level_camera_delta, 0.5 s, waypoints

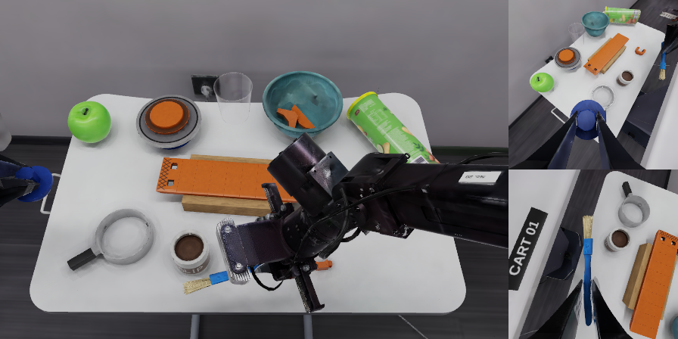R 1 581 208, -51 86 -7, -30 -10 95, 12. L -316 499 301, 58 71 39, 57 -2 -82, 26. Camera 708, -1 85 53, 100 1 0

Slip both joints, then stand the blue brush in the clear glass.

R475484516553452496488 L500500500500500500474
